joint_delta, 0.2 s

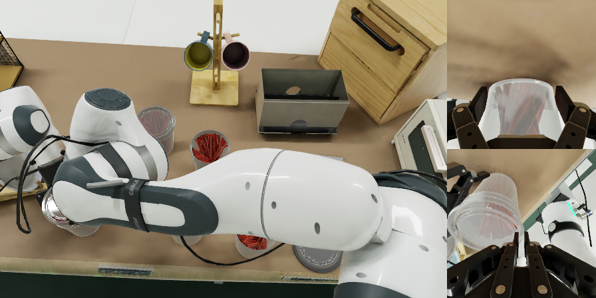R joints 51 26 14 -90 24 127 109, 248 316 149, -26 39 -88, -84 -55 0, 11. L joints -31 1 34 -141 -17 104 -16, 307 356 11, -54 -35 -76, 54 -84 0, 82. Camera 2 6 857, 53 -1 -85, 3 -100 4

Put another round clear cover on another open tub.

R501500501490503510495489 L500500500500500500500460
